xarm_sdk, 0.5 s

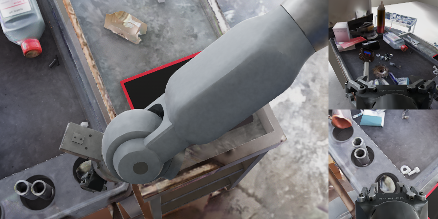R 271 136 15, 16 35 -92, 90 -43 0, 46. L 291 455 174, 73 -33 -59, -38 -92 5, 102. Camera 79 25 865, 31 -6 -95, -18 -98 0
right.set_servo_cartesian([270.9, 135.8, 15.3, -180.0, -22.6, 64.5])
right.set_gripper_position(382)
left.set_servo_cartesian([291.5, 455.4, 174.2, 175.4, -53.4, -18.6])
left.set_gripper_position(850)

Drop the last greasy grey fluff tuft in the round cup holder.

right.set_servo_cartesian([266.8, 129.0, 44.0, -179.9, -22.6, 64.6])
